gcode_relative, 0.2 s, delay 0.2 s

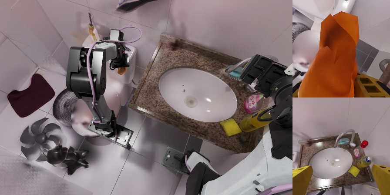R 229 -229 463, 77 -11 -63, -14 -99 0, 94. L 339 295 27, 31 9 -95, 47 -88 7, 33. Camera -68 -25 814, 33 15 -93, 40 -92 0

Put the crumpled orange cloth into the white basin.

T2 G91 G1 X-0.6 Y-26.0 Z13.4 A-0.1 B-0.3 C-4.9 S0.0
